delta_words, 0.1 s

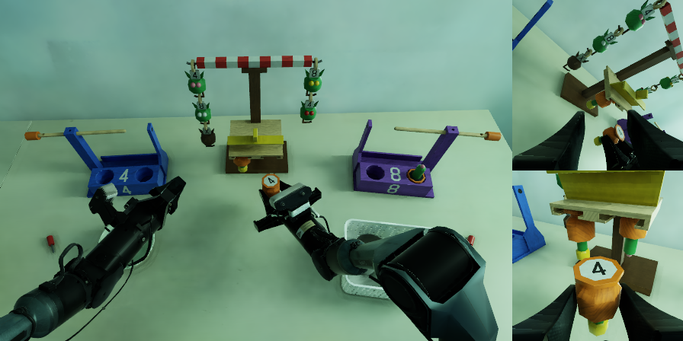R 26 672 400, -49 25 84, 86 0 50, 42. L -173 558 336, 39 26 88, 58 -81 -2, 45. Camera 766, -1 83 56, 100 2 0

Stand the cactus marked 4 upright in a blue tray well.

R left 1 up 30 away 2 tipaway 1 cw 3 tipleft 8 close 10 L right 33 down 6 away 1 tipnear 3 tipright 11 close 1
